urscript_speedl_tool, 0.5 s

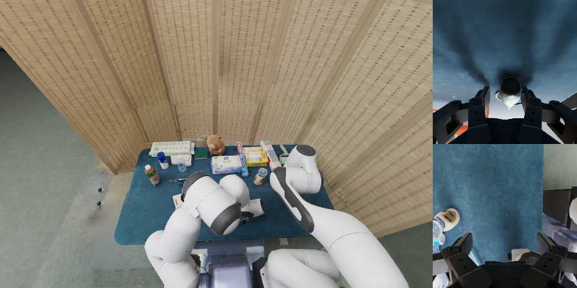R 343 847 398, 1 100 -1, -1 -1 -100, 85. L 11 1137 340, -73 68 1, 0 1 -100, 42. Camera 1158, 1 77 64, 100 -1 0

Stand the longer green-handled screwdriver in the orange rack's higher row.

speedl(in_tool([0.000, 0.000, 0.000, 0.00, 0.00, 0.00]), a=5) # right
rq_move(0) # right
speedl(in_tool([0.000, 0.001, 0.000, 0.00, 0.00, 0.00]), a=5) # left
rq_move(128) # left
